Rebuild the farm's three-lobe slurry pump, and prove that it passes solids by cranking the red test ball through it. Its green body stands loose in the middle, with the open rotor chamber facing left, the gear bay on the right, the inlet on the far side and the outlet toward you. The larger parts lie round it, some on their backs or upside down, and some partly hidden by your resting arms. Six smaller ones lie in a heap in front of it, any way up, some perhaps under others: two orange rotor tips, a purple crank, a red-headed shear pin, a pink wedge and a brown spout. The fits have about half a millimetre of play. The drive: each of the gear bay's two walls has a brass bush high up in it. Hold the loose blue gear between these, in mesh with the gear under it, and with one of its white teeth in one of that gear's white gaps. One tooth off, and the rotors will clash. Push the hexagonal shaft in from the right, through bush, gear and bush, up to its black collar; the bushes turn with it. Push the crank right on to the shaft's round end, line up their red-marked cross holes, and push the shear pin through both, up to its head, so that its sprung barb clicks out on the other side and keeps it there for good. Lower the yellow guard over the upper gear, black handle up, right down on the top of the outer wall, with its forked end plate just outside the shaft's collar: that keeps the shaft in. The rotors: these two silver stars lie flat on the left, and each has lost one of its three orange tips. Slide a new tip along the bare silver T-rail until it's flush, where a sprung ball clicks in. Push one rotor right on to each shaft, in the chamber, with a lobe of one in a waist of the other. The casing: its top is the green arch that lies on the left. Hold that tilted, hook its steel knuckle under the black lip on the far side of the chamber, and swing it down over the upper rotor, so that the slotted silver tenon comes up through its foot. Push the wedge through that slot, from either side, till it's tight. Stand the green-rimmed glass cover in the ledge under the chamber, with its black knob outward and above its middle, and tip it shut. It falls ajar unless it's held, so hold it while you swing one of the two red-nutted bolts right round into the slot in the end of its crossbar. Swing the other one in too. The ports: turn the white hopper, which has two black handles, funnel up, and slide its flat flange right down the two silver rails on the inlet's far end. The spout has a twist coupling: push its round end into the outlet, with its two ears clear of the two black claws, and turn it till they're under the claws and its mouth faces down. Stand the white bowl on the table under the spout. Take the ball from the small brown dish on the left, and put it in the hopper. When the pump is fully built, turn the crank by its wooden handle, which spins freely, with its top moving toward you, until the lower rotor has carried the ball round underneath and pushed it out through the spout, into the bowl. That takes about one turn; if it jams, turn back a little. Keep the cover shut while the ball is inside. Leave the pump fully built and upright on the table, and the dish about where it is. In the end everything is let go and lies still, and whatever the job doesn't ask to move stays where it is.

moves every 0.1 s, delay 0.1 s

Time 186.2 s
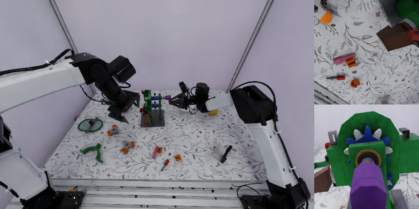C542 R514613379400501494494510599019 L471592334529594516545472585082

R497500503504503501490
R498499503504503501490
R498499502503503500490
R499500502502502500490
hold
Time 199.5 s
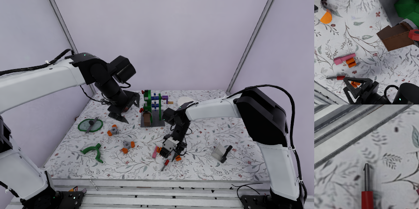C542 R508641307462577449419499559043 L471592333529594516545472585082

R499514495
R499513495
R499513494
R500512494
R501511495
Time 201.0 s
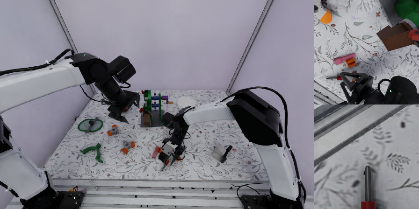C542 R508646305463578449419500559043 L471592333529594516545472585082

R500500499500500500460
R500500499500500500460
R500499499500500500474
R500499500500500500489
R500499500500500500489
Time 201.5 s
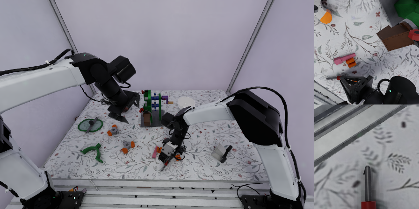C542 R508647305463578449419500559012 L471592333529594516545472585082

R500499500500500500489
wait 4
R500484500
R500469500
R499461506499508501490
R497453512499515503490
R495453519499522505490
R497459522497526505490
R497469524495529505490
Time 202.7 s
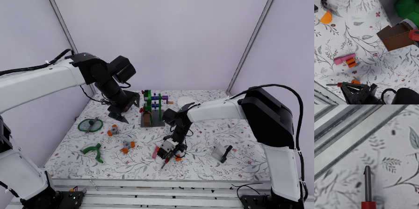C542 R508638306458578453428503569012 L471592333529594516545472585082

R495473527495530506490
R493472528495530508490
R490468528497530510490
R488465530497530511490
R488465530498530511490
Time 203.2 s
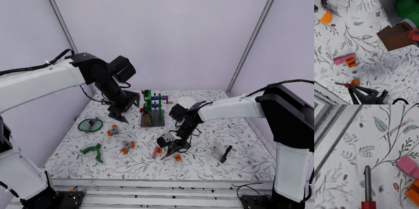C542 R510635312446576465456509589012 L471592333529594516545472585082

R488465532498530510490
R490467532498531510490
R491467534499531509490
R493467536500532508490
R494467538501532508490
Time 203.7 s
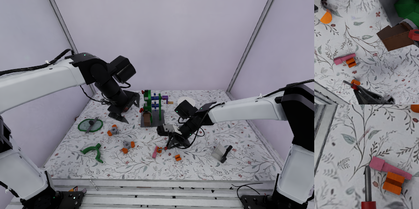C542 R508630317435573478484515598012 L471592333529594516545472585082

R494467539501532508490
R495467539501532508490
R496467540502532508490
R496466539502532508490
R497465538502532508490
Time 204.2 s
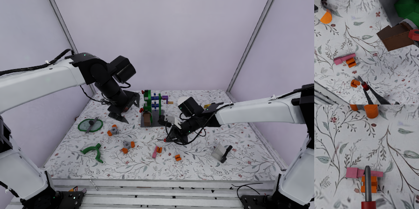C542 R508626324431572498518520596012 L471592333529594516545472585082

R496464538503532508490
R497464538503532508490
R497465536503532507490
R496464534503531507490
R495461534503531508490
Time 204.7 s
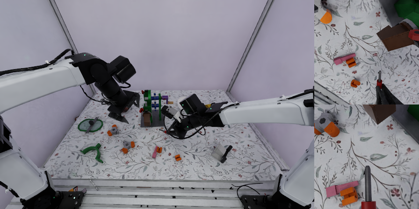C542 R509623333435574518551524583012 L471592333529594516545472585082

R494457536504532509490
R493452538505532510490
R494451538506532509490
R496454536505532508490
R498457535503533507490
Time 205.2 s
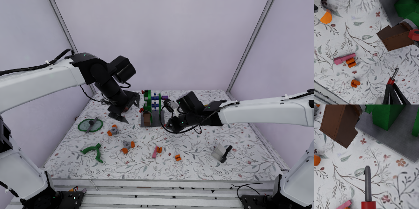C542 R508618340443574536575528560012 L471592333529594516545472585082

R500462534502533506490
R502467533501533505490
R503475532500533504490
R505480530499533502490
R506481530499533502490
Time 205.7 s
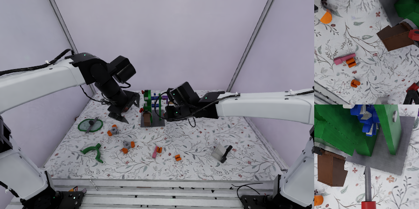C542 R507609348456573552589532531012 L471592333529594516545472585082

R506479530499532502490
R507482528501525502490
R507486525502517501490
R508491521503511500490
R506491521503508500490
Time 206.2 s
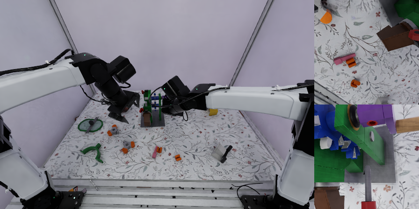C542 R508606355470575558594534505012 L471592333529594516545472585082

R505489524505507501490
R504487525505506501490
R504486525506505502490
R505485524506505502490
R505486521506505502490
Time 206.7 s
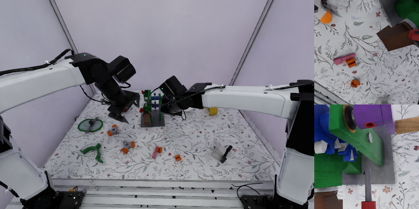C542 R507607356472577558594533502012 L471592333529594516545472585082

R503485519506504502490
R503485518506504502490
R502485518506504502490
R503485518506504502490
R503487516505504501490
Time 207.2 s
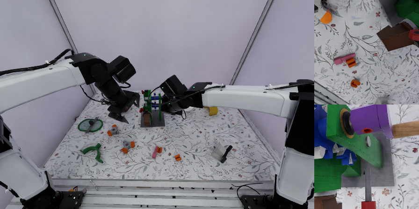C542 R507606358472576559594533502012 L471592333529594516545472585082

R503491512504503501490
R501495507503501500490
R499498502
R498499501
R498499500
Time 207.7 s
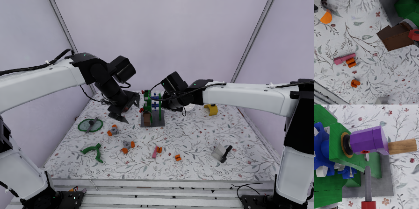C542 R509604361474574562594534499012 L471592333529594516545472585082

R498500500
R498500499
hold
hold
hold
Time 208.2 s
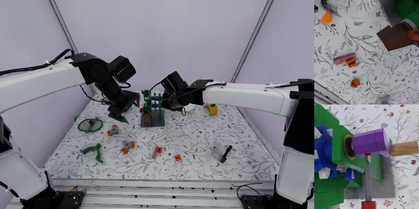C542 R508603362473573563594534500012 L471592333529594516545472585082

R500502502500500500490
R501502505501501500490
R501503505
R501503507502501500490
R502502509
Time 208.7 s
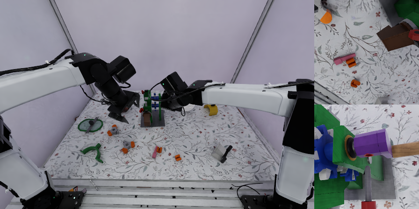C542 R508604362473573563594534501012 L471592333529594516545472585082

R503502508
R503502506
R502501503
R501500502
hold
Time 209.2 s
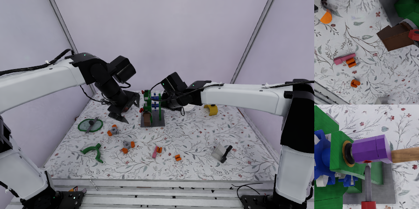C542 R508605364474572564594534500012 L471592333529594516545472585082

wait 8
R500499501
R501499503
R501499504
R500499504
R499498505
R499498507
R499497507
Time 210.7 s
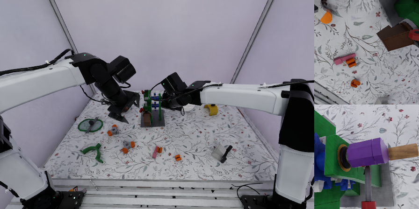C542 R509605366475572565594533500012 L471592333529594516545472585082

R499496505
R499497502
R499496502
R499497502
R499496502
R499497502
R499497502
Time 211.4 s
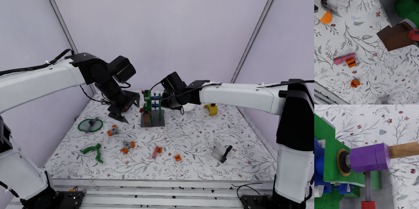C542 R509605366475572565594533500012 L471592333529594516545472585082

R499497502
R499497502
R499497502
R499497502
R499497502
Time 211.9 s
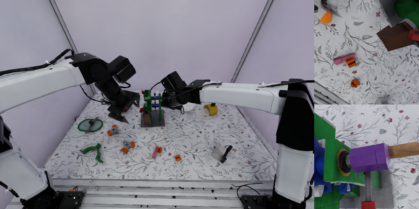C542 R509605366474573564594533500012 L471592333529594516545472585082

R499497499
R499497496
R499497494
R499497491
R499497492
R499497492
R499497492
R499497492
R499497492
R501497493
R502496494
R502497494
R502496495
R501497495
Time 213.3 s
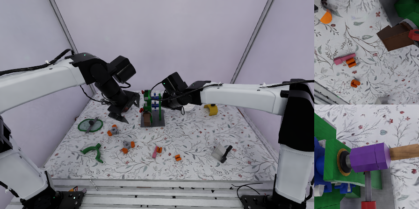C542 R509605366474571565594535500012 L471592333529594516545472585082

R501499496
R501501496
R501503497
R502503497
R501503497
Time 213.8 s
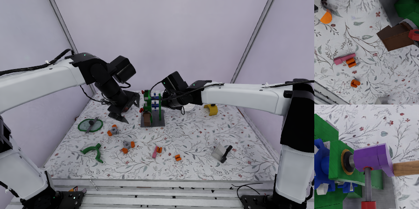C542 R509604366474571566594535500012 L471592333529594516545472585082

R501502498
R501502498
R500501499
hold
hold
